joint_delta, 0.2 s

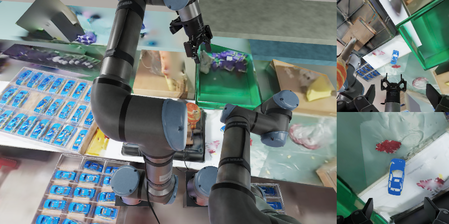R joints -111 -67 -136 -61 100 112, 269 -368 148, 15 12 -98, -73 68 -3, 88. L joints -98 -102 -63 -122 64 -57, 453 -147 424, -30 -40 -87, 79 -62 0, 88. Camera -136 -4 966, 51 0 -86, 1 -100 0

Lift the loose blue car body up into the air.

R472484490518513530500
